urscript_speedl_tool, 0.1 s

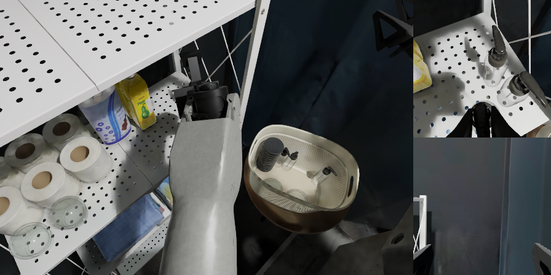R 404 270 505, -62 -38 69, 76 -4 65, 89. L -34 446 402, -21 68 70, 96 0 29, 17. Camera 610, 0 85 53, 100 -1 0

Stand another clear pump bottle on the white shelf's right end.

speedl(in_tool([0.000, 0.000, 0.000, 0.00, 0.00, 0.00]), a=5) # right
rq_move(2) # right
speedl(in_tool([0.069, -0.055, 0.160, 0.10, -0.04, -0.13]), a=5) # left
rq_move(255) # left
